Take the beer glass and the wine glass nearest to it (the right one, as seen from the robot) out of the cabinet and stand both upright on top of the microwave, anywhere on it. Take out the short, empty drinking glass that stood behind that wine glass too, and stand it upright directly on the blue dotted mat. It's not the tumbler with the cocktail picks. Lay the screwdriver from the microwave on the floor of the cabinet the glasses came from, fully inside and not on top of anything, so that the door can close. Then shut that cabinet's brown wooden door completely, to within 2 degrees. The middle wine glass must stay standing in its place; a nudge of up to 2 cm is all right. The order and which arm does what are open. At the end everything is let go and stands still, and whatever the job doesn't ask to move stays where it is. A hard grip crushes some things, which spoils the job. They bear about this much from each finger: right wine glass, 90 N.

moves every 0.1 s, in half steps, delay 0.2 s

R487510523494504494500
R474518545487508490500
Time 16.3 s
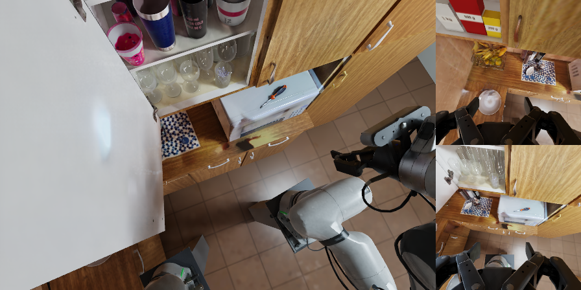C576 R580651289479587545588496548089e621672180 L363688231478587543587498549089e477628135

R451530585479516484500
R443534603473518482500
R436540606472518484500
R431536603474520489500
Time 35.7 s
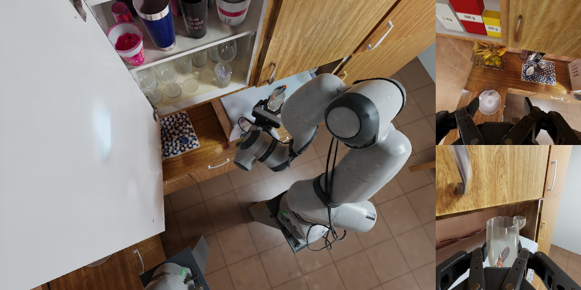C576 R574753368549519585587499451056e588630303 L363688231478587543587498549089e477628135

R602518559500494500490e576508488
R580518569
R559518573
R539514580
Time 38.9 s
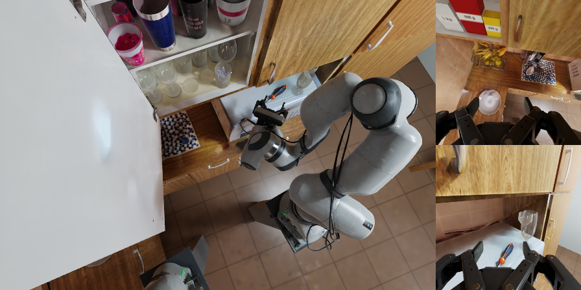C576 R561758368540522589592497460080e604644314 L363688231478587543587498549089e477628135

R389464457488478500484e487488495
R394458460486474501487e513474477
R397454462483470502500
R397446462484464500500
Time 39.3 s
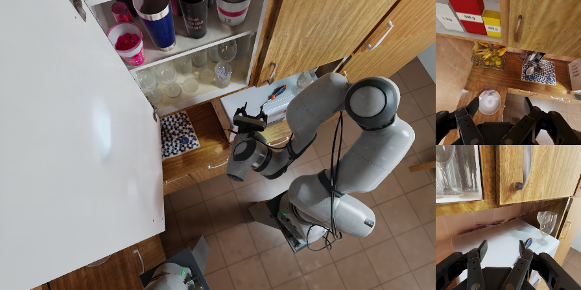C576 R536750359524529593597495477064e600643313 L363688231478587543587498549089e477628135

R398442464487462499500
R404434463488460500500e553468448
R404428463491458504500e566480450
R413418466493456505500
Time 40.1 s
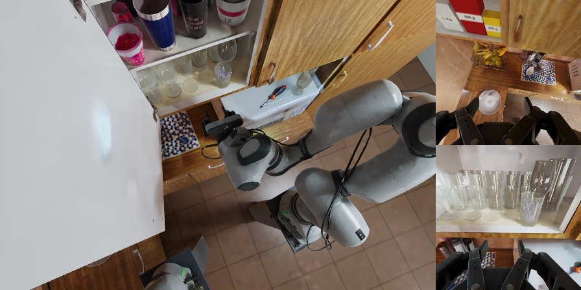C576 R495722345467542585593499537064e619638300 L363688231478587543587498549089e477628135

R433498595500494500500
R451510585
R462508561
R487502530
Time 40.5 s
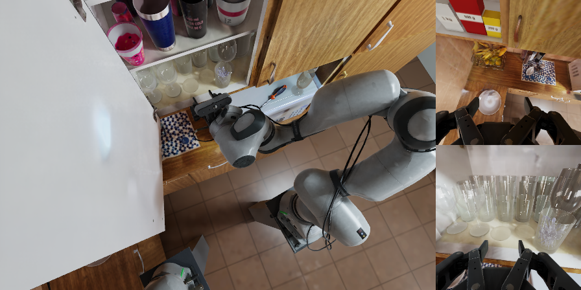C576 R482721361461542582590499543064e616639303 L363688231478587543587498549089e477628135

R497500510
hold
R500496500
R501494503
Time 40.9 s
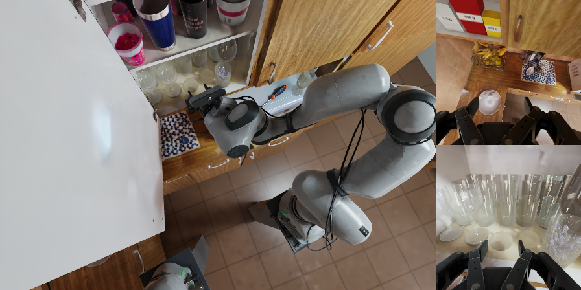C576 R480722365461543582590499543064e613640306 L363688231478587543587498549089e477628135

R501496503
hold
hold
hold
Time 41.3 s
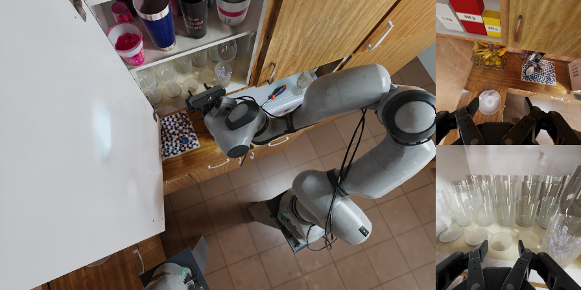C576 R480721365461542582590499543064e613640307 L363688231478587543587498549089e477628135

hold
R491502520
R482504538
R472508549
R471510546
R475508548
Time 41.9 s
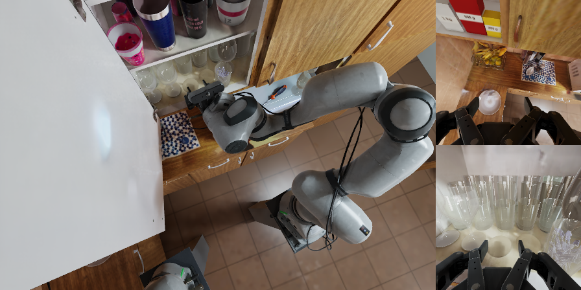C576 R478722371461542582590499543064e611642309 L363688231478587543587498549089e477628135

R475506548
R475506548
R473508547
R474508545
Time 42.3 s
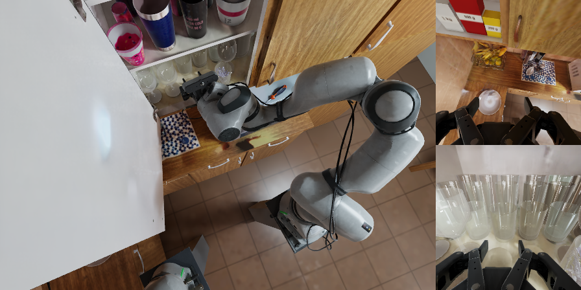C576 R473723381461542582590499543064e606645314 L363688231478587543587498549089e477628135

R476506542e473510515
R481504533e476504509
R484502528
R489502515
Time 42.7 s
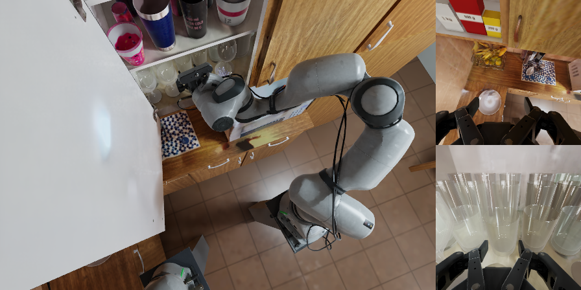C576 R468725390461542582590499543064e602649317 L363688231478587543587498549089e477628135

R495500504
R498498499500498500460
R500498500502498501460
R500498500502500501460
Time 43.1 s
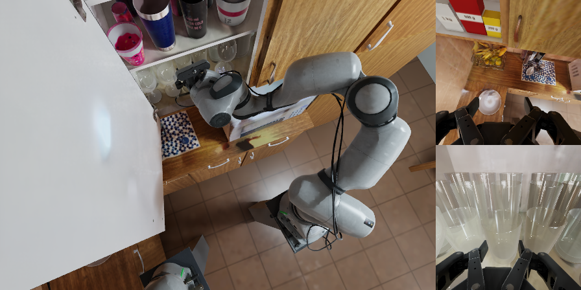C576 R467725392461542582590499543060e600649318 L363688231478587543587498549089e477628135

R500498500499500502460
R500498500500500500460
R500498500500500500460
hold
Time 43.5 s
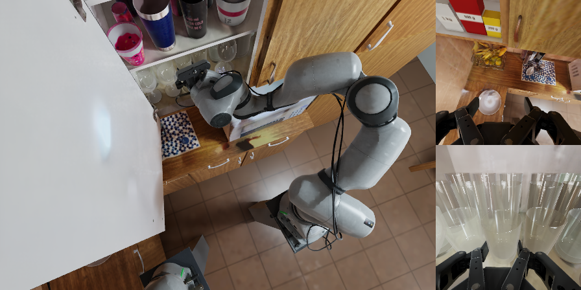C576 R467725392461542582590500544058e600649318 L363688231478587543587498549089e477628135

hold
R509492489
R516484477
R531486458
R538490450
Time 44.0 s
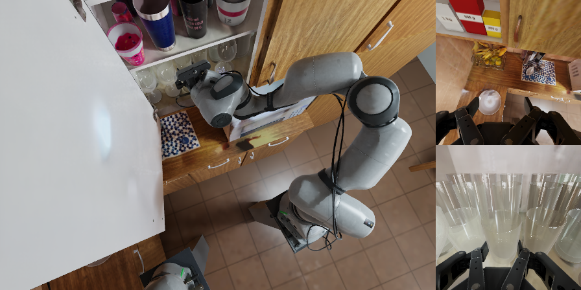C576 R468724389460542582590499544058e602648317 L363688231478587543587498549089e477628135

R541494445
R538492446
R544494435
R552496426e536460445
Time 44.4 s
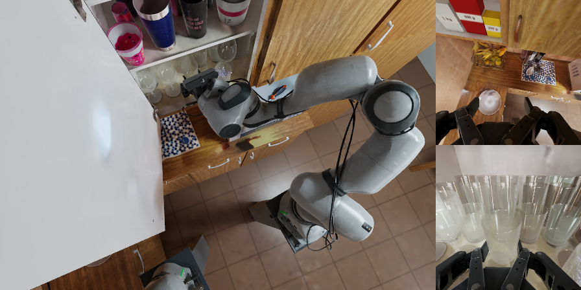C576 R476722379460542582590499544058e608642310 L363688231478587543587498549089e477628135

R563496414e546460436
R565494411
R566494409
R566494409
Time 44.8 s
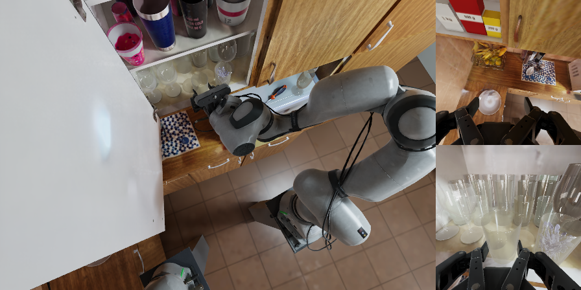C576 R487722361460542582590499544058e617636299 L363688231478587543587498549089e477628135

R552510417
R542528427
R505564455500504500490
R480586475e384460544
